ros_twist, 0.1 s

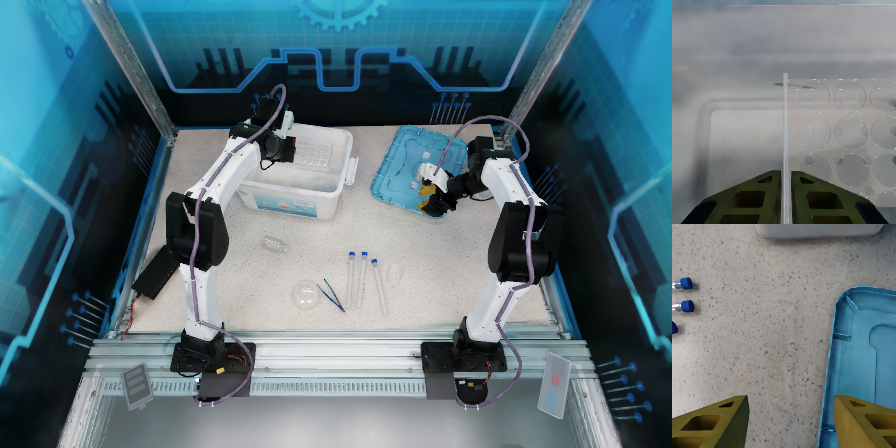R 383 -226 133, 15 68 -72, 98 -20 1, 40. L 517 150 173, 57 -12 -81, -18 -98 1, 2. Camera -165 2 959, 50 0 -87, 0 -100 0

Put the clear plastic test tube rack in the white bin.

right_twist: {linear: {x: 0.000, y: 0.000, z: 0.000}, angular: {x: 0.00, y: 0.00, z: 0.00}}
right_gripper: {position: 0.040}
left_twist: {linear: {x: 0.075, y: -0.010, z: -0.129}, angular: {x: 0.01, y: 0.03, z: 0.02}}
left_gripper: {position: 0.000}
